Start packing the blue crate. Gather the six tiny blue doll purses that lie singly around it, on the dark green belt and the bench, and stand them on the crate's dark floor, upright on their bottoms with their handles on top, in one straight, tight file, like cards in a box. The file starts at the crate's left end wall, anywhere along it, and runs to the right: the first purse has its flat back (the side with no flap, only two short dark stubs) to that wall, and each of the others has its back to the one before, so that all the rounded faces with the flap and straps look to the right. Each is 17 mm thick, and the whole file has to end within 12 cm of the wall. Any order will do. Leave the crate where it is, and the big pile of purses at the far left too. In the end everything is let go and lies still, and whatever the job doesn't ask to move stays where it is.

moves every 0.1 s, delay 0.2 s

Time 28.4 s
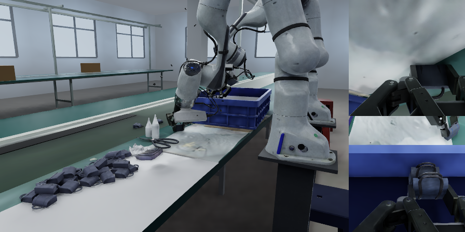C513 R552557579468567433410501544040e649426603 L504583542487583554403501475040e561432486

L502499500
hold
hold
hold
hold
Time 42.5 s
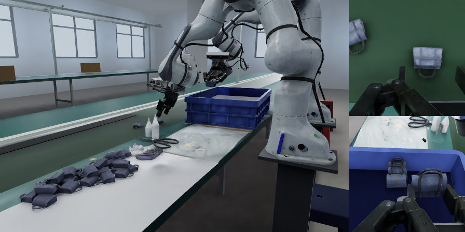C513 R549538604465555424409500541041e655425614 L484575579460589524550499586066e564442511

R518541473502503498490 L498501504
R515540479502503497490 L498501503
R514536485502502497490 L498502502
R514531488502502497490 L499502502
R513523492502502497490
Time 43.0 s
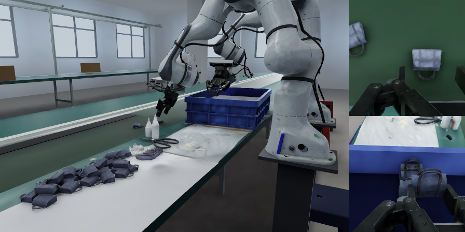C513 R552550589464555425409499542041e652426612 L483575580460588524552500586066e565442512

R513517495502502497490
R512513497502502497490
R512511498502502498490
R512511498502502498490
R512512498502502498490
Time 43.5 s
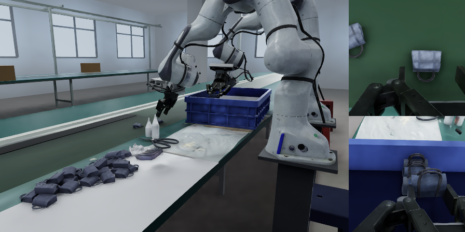C513 R552554588464555424409500542041e649427614 L483576580459588524551500586066e564442513

R513511497502501497490
R512509497
R509504499
R504500500
R502498502
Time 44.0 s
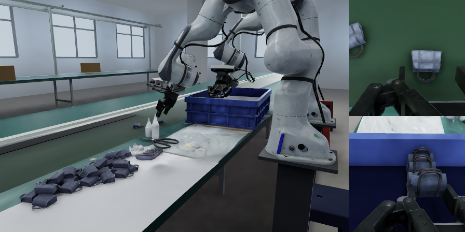C513 R555557587465557426410501543041e648427613 L483576580459588524551500586066e564442513

R500497502
R500496501
R500496500
R500496499
R500496500
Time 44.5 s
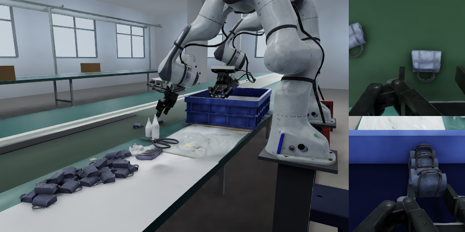C513 R555557587465557426410501544041e648427613 L483576580459588524551500586066e564442513

R500496500
R501497500
R501498500
hold
R502500499
R502501499
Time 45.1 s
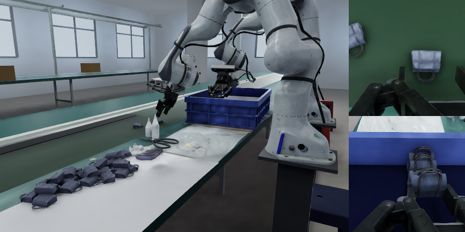C513 R555556587464557426410500544041e649427613 L483576580459588524551500586066e564442513

hold
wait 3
R499504498 L498505500500501499500
R498508497 L497510502500502499500
R497512495 L494516503500503499500
R495516494 L491522505500504500500
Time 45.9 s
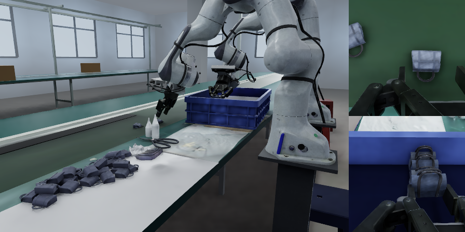C513 R555557587465557426410501544041e649427613 L483576580459588524551500586066e564443513

R494518494 L489524506501503500500
R493520494 L488525507501503500500
R493519496 L489522507
R492517497 L489517506
R492515499 L491512505
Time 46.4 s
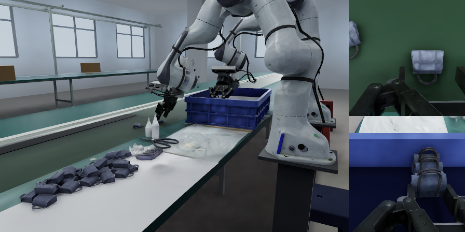C513 R556558585465557426410502544041e648427612 L482580581460588525552500585066e562445514

R491513500 L493508504
R491512501 L494506503
R491512501 L495505503
R491511500 L495506502
R492508499 L496506502
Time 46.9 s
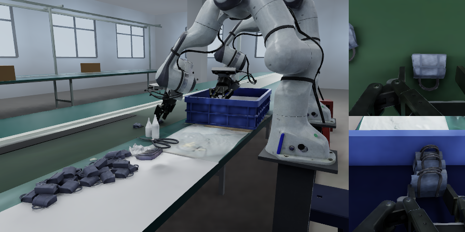C513 R556560584465557426410502544041e647428613 L481583582460588525553500585066e560448516

R495505499 L497505501500501500494
R497501500 L498504501500501500494
R499498499500500501526 L500501502500501500460
R500497499500501501526 L501499501500500500460
R500497499500501501526 L501498500500500500460
